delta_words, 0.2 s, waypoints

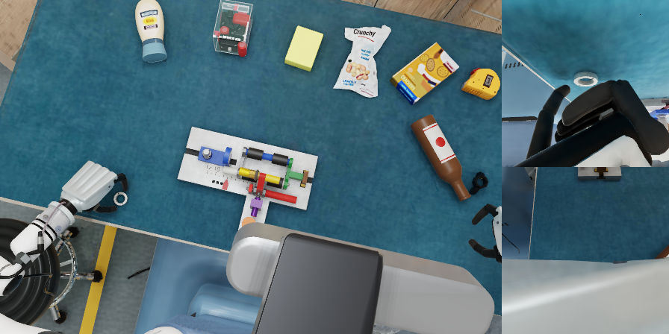R 442 933 54, -55 82 16, 26 -1 97, 29, tips -31 79 135, -35 123 134, -30 80 72, -46 83 67, -64 89 60. L -312 1103 143, 58 76 -28, 43 0 90, 40, tips 35 72 136, 39 128 134, 32 81 71, 49 85 65, 65 90 57. Camera 1125, 0 98 19, 100 0 0

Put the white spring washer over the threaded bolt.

R right 0 open 1t500500500 L right 1 down 7 away 1 tipaway 0 close 3t500500500i500500500r500500500
